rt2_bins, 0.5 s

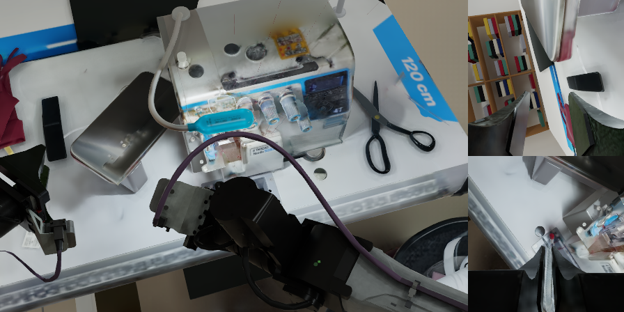R 225 -84 148, 69 50 -52, 72 -56 41, 7. L 383 152 122, 61 -73 -32, -21 24 -95, 45. Camera -28 -64 779, 45 -13 -88, -27 -96 0

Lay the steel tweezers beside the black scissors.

0 110 91 151 119 158 104 255 128 128 128 128 128 128 125
